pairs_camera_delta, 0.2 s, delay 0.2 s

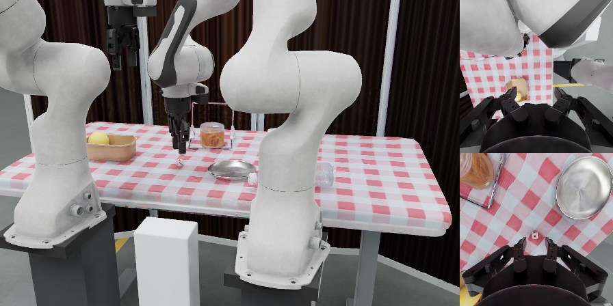R -151 -21 1401, 0 94 33, 43 30 -86, 45. L -285 -238 1278, -1 95 30, -25 29 -92, 85. Camera 518, 0 -94 -34

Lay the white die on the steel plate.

R: position x=-1 y=+5 z=+3 rotation rx=+0.1 ry=+0.1 rz=+0.1 grip=+1
